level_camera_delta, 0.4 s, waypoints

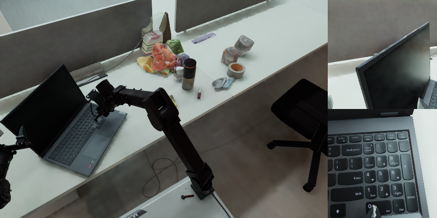R -308 801 665, -55 80 25, 43 1 90, 0. L -555 625 428, -22 2 98, 98 -2 22, 87. Camera 852, 0 76 65, 100 0 0

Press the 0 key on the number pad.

R503523503500500500500 L500500500500500500501
